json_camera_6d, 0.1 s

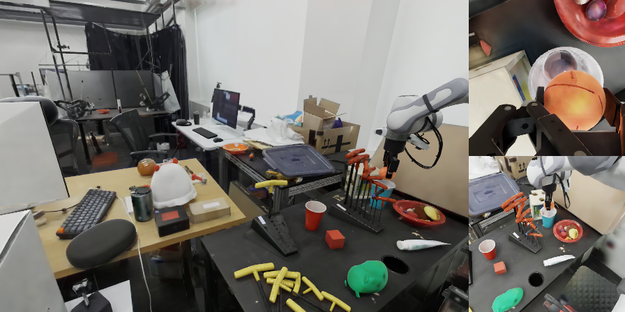R 690 81 1027, 2 92 38, -37 36 -85, 60. Camera 611, 1 -93 -36
{"arm": {"position": [0.690, 0.081, 1.027], "rotation": [0.927, 0.127, -0.352, -0.374, 0.360, -0.855], "gripper": 0.060}}

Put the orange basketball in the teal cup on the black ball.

{"arm": {"position": [0.689, 0.084, 1.031], "rotation": [0.931, 0.137, -0.339, -0.366, 0.331, -0.870], "gripper": 0.019}}
